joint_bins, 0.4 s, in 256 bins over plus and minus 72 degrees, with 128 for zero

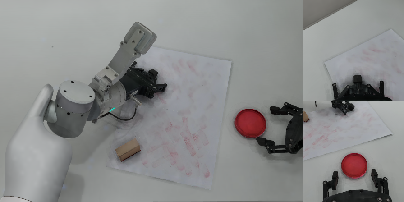R joints 52 47 -68 -61 48 5 47, 565 -175 32, 38 74 -55, 88 -47 -1, 69. L joints -52 8 38 -37 -18 23 -29, 693 63 11, 63 -52 -58, -64 -77 0, 0. Camera 271 59 722, 45 1 -89, 1 -100 0

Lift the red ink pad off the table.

128 128 128 127 128 128 127 255 128 128 128 128 128 128 128 0
